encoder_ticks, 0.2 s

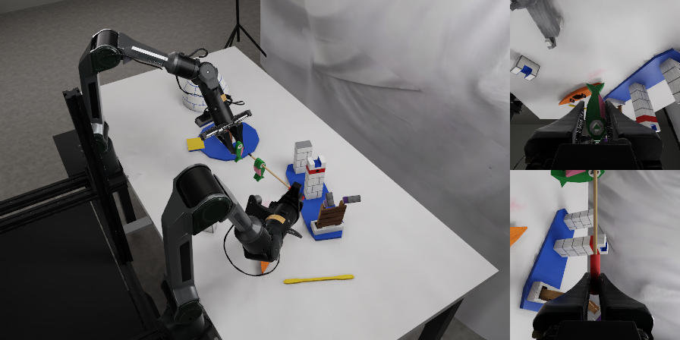R joints -20 98 -24 -44 -60 -64, 362 -185 160, 79 57 -23, 29 -1 96, 11. L joints -18 102 -67 -42 49 -94, 327 65 158, 12 -58 -81, 99 17 2, 25. Camera -127 -825 1009, 36 63 -69, 86 -50 0
1823,3158,1775,1542,1367,1318,11,1839,3209,1283,1569,2607,980,25

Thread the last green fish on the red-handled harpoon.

1823,3158,1775,1542,1367,1318,0,1812,3226,1259,1575,2595,950,14
